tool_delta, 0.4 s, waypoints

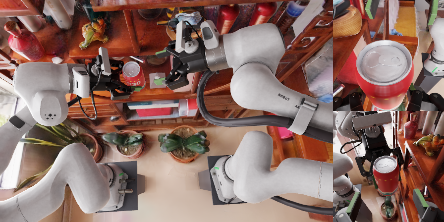R -41 565 331, -89 45 2, 4 2 100, 91. L -111 643 335, 86 46 22, 25 0 -97, 67. Camera 1122, -1 95 32, 100 1 0

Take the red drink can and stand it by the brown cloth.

R507504499500502498500 L507500504498500501460
